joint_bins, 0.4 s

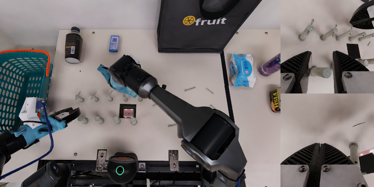R joints 46 121 -99 3 57 80, 327 81 59, 15 24 -96, -54 -79 -28, 0. L joints 36 62 -17 -61 58 74, 220 229 86, 56 -51 -65, -14 -84 53, 32. Camera 107 -24 691, 29 1 -96, 1 -100 -1

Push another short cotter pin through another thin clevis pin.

132 126 129 126 128 133 0 128 128 128 128 128 128 88
